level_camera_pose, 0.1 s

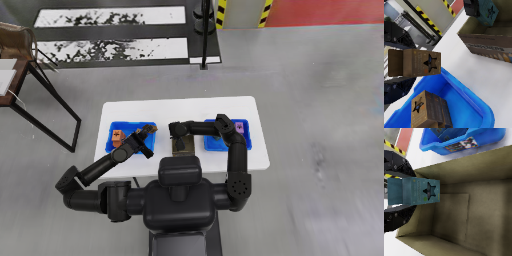R -36 1281 680, 21 82 53, -96 28 -5, 50. L -274 1213 631, 15 66 74, -79 53 -32, 50. Camera 1397, 1 89 47, 100 -1 0
R491820420521582553404528495050 L432803408515566574421553468050

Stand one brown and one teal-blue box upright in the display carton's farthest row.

R492827422522582553404528495046 L432803408515566574422553468045
